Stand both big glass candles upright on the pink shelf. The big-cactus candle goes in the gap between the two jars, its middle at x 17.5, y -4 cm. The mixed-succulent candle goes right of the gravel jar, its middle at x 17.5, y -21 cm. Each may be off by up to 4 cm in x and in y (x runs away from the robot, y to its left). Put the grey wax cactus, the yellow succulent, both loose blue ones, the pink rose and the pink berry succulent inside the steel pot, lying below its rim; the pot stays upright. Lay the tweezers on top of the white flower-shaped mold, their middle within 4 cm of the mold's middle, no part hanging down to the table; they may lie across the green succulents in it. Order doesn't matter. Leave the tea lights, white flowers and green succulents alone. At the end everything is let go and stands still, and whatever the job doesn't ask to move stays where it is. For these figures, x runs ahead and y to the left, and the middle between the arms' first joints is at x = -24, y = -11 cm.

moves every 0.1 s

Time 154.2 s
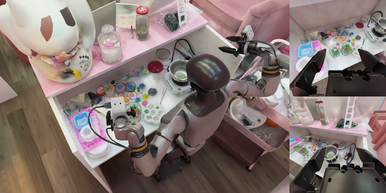C557 R589669436422531554558505581082e632684384 L475692360485560579598498520082e502688302

L497505498503499501500
L494511497505499501500
L490518496508498503500
L488522496509497504500
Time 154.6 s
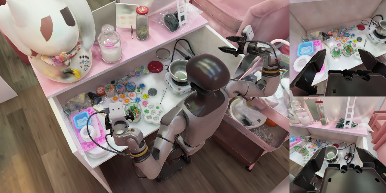C557 R589669436422531554558505581082e632684384 L472697359482553583597496524082e507695301

L489525496511497505500
L491527497511497505500
L494529499511497506500
L496530500511497506500
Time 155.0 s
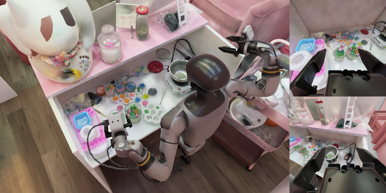C557 R589669436422531554558505581082e632684384 L469705357475541588596496529082e516705301

L498529501510497506500
L500525502508497505500
L501520503506498505500
L502515504504499504500
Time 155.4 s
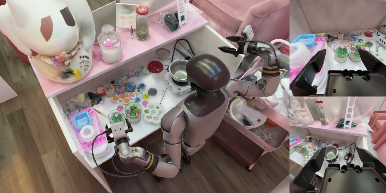C557 R589669436422531554558505581082e632684384 L468714357468528590594497534082e525714306

L503512504503500503500
L503509504502500503500
L503508503
L503506503501501502500
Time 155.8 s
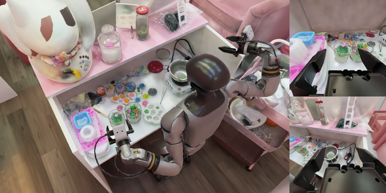C557 R589669436422531554558505581082e632684384 L469719357465524591593498536082e529717309

L503505503502501502500
L503505503
L503505503502500502500
L503503503
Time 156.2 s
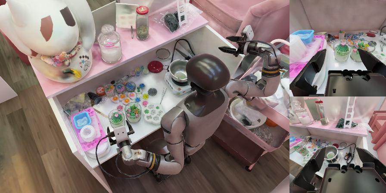C557 R589669436422531554558505581082e632684384 L469721357464522591593498537082e530718310

L503500503
L502498503
L502498503
L502498503
L502498503
L502498503
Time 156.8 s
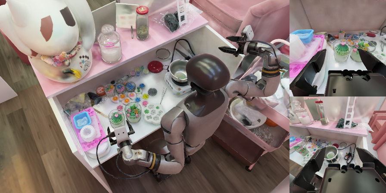C557 R589669436422531554558505581082e632684384 L469722358464522591593498537082e531719311

L502498502
L502498502
L501498501
hold
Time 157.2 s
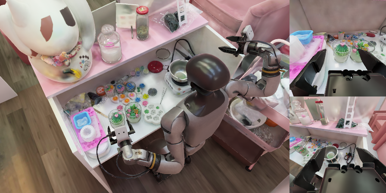C557 R589669436422531554558505581082e632684384 L469721358464521591593498537082e531719311

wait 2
L501510500
L502520500
L503533501
L504539502
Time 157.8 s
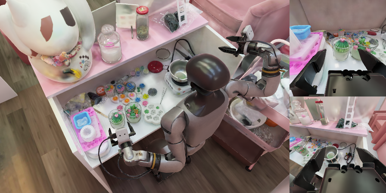C557 R589669436422531554558505581082e632684384 L470728358464520591593498537082e532721314

L504531502
L500529504
L497530506
L495524513
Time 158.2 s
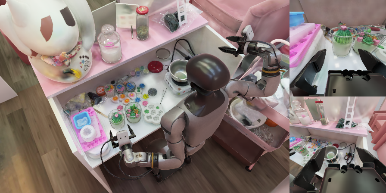C557 R589669436422531554558505581082e632684384 L469738360464521591593499537082e532723318

L495515518
L497505515
L496504514
L496503514
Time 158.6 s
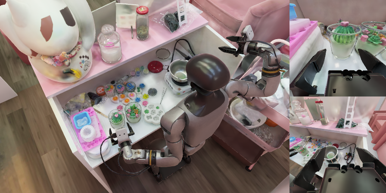C557 R589669436422531554558505581082e632684384 L468741365464521591593499537082e530725320

L495502516
L498502511
L498501509
L498501509
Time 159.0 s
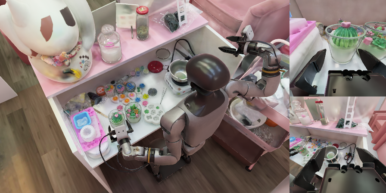C557 R589669436422531554558505581082e632684384 L466741368464521591593499537082e529726322

L498501509
L498501509
L498501509
L498501509
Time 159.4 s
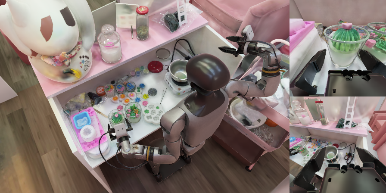C557 R589669436422531554558505581082e632684384 L465741371464521591593499537082e528726323

L499501508
L500500505
L500500504
L500500503
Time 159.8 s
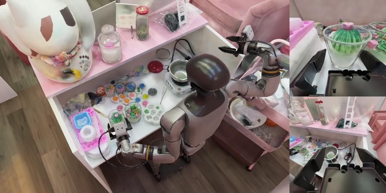C557 R589669436422531554558505581082e632684384 L465742372464522591593498537082e527726323

L500499503
L501499503
L501499503
L501499503
L501499503
L501499503
L500499503
L500499502
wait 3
L500500501500499500460
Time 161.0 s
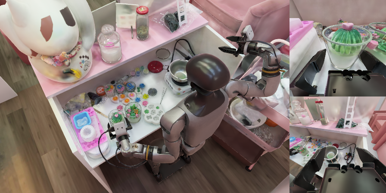C557 R589669436422531554558505581082e632684384 L465742372465522591593499537082e527726324

L500500501500499500460
L500499501500499500460
L500499501500500500460
L500499500500500500460
